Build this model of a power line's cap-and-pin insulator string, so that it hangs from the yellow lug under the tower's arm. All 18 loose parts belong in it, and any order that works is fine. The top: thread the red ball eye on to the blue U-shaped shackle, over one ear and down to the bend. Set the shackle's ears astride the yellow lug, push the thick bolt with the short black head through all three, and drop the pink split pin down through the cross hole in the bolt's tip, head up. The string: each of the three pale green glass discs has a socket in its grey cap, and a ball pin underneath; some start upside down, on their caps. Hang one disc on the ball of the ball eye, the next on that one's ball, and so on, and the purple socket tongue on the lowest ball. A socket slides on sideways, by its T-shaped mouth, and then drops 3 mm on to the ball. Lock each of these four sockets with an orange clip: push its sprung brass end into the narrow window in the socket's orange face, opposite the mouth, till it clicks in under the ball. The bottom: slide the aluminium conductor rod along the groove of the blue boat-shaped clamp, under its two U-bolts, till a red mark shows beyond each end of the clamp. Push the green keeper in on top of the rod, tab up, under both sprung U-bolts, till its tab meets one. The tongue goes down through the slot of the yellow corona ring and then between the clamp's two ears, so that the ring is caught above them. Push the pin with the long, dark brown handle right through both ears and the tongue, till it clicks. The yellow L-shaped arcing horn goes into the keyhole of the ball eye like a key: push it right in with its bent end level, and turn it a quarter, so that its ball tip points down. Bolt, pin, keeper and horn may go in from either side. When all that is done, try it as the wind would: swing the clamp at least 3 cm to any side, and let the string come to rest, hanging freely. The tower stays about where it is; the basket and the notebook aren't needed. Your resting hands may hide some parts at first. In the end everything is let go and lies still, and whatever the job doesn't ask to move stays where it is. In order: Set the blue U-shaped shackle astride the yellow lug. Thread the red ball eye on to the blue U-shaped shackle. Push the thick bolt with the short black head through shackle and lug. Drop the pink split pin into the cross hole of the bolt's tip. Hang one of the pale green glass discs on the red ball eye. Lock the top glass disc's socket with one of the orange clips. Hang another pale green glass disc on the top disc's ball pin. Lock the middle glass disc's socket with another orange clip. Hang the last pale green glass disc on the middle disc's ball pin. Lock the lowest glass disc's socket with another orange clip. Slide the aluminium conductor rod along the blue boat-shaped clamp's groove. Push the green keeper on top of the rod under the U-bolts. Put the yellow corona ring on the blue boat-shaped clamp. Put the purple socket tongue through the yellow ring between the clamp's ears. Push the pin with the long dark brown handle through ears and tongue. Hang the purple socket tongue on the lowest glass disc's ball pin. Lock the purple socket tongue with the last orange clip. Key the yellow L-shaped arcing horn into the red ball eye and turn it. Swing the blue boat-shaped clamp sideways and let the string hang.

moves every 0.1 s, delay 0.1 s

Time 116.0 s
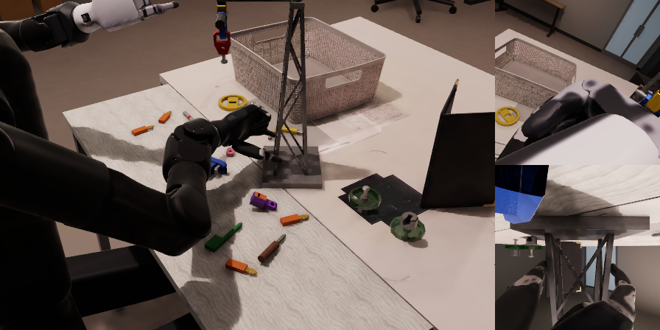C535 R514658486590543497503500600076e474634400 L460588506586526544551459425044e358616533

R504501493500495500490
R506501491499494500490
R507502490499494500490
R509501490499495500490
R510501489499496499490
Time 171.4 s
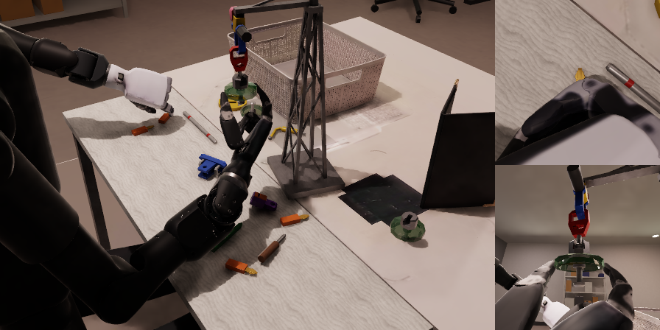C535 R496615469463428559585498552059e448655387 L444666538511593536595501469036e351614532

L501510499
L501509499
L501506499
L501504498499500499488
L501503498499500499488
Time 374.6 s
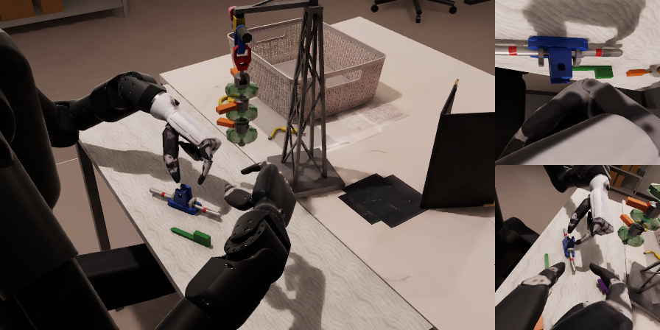C535 R493636427441544567565478572031e466638334 L469652454486556418596488475038e391651503

R487522504489496496500 L483494537498491497500
R487522502489496496500 L481493536499492497500
R488522501489496495500 L480493535499492496500
R488521501489496495500 L479492534499492496500e465499505
R489521500489497495500 L479494535500492496500
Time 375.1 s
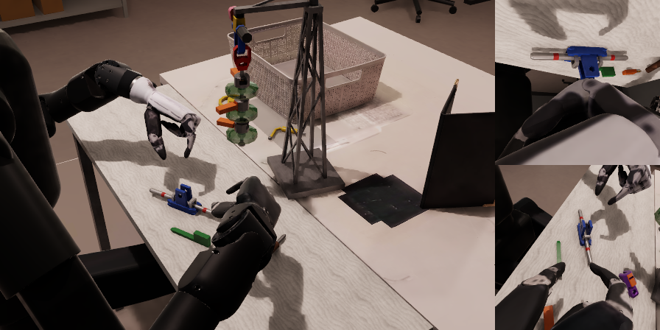C535 R487647429441561553559488580031e468637334 L460648470500554416598482488038e375650508

R489521498489497494500 L480495536501492496500
R489520497489496495500 L481496536502492496500
R490520497489496495500 L482497537502493496500
R492518496490497494500 L484498536502493496500
R492516496492498494500 L486500534502493497500
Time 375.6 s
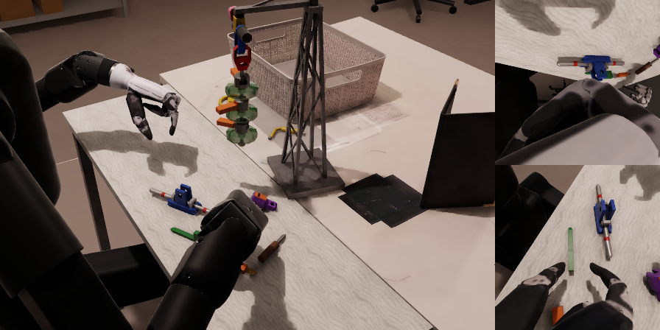C535 R482657428445574539555497584031e469636335 L452646484511556418597476497038e363648510

R494511497494498496500e496505503 L489500525501495498500
R496505498497499498500e495507504 L491498520501496498500
R498501501 L492497518501496498500
R497502500 L492496516501497498500
R499502499 L493497513501498498500
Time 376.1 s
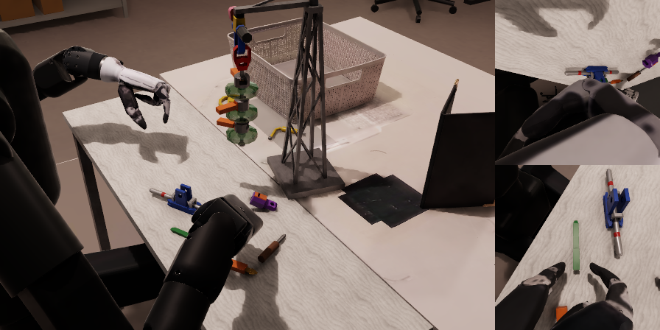C535 R481660427449579533553499585031e468637336 L447646495518557420596473503038e355645511

R499502499 L495497511501498498500
R499502498e493508504 L496497510500498498500
Re492510506 L496497509500498498500
R498501501 L496497509
R498501501 L496497509501498498500e491493504
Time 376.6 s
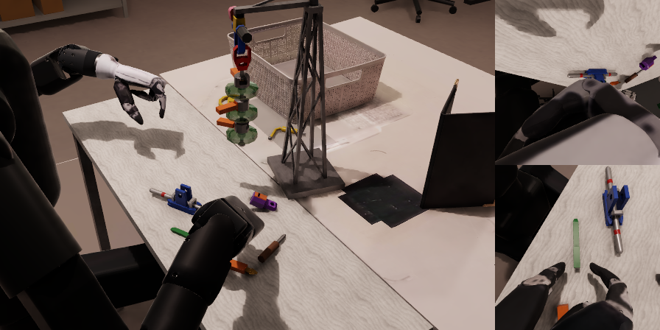C535 R481661427448579533554500584031e467639337 L445646499521558421596472504038e351644511

L498496508e492493505
L498498504
Re495506505
Re495506504
hold
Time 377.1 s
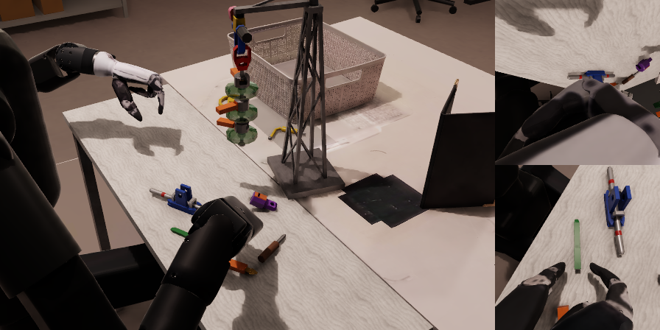C535 R481660427449579533554500584031e466640337 L445645501523559422595470506038e350643512

L500498501
hold
hold
hold
hold
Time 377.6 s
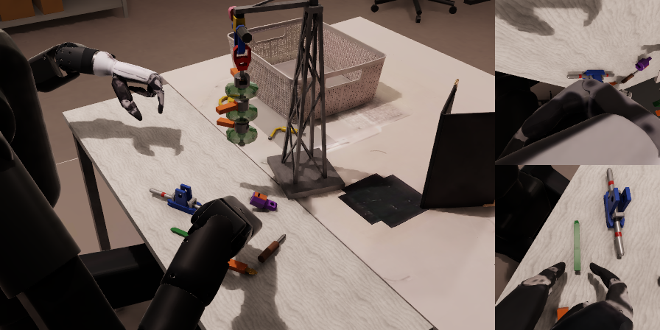C535 R480661427448579533553500585031e465641338 L445644501523558422595470506038e350642512

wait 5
R498506501
R496511501500499501500
R495513502
R497509502
R497507502e490510506
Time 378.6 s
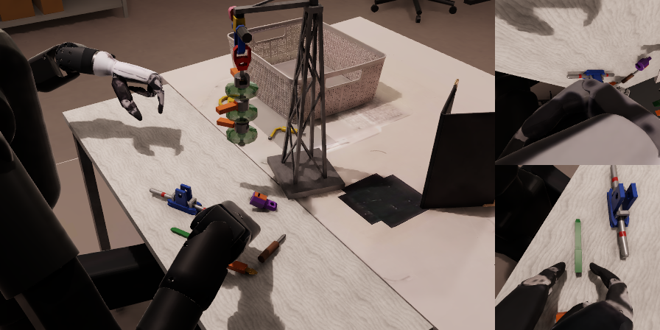C535 R479664427447579532552501585031e463643339 L445644501523558422595470506038e350642512

R498506502e489510507
R496508503
R496506502
R498506501
R498506502
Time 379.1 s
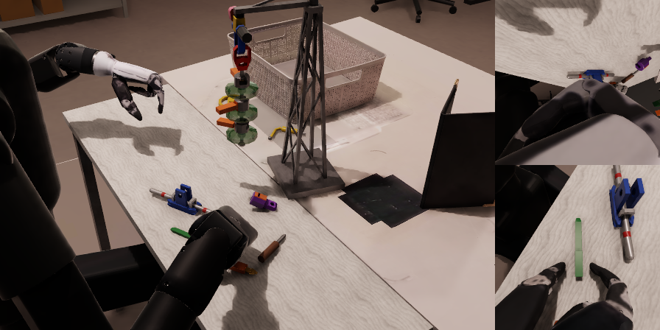C535 R478667428448579532552500585031e460645340 L445644501523558422595470506039e350642512

R499505501
R499502501500500500472e495505504
R500500501500500500472e496504504
R499500502501500501494
hold
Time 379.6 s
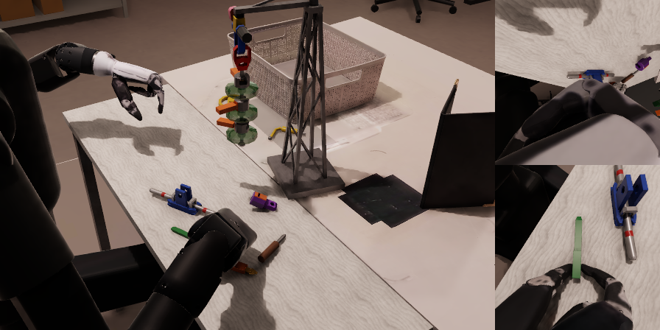C535 R478668428447579532552500585008e459647341 L445644501523558422595470506039e350642512

hold
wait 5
R501491500
R501481501
R512484509500498500496
R524491518500497499496
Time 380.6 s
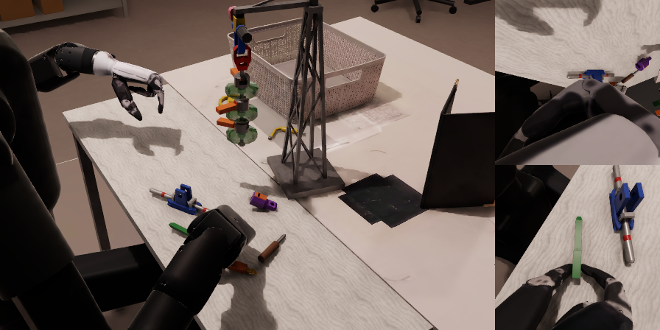C535 R478666429446578532552501585008e460646342 L445644501523558422595470506039e350642512

R531497521500497499496
R527496520
R522496517
R514496512
R510496511
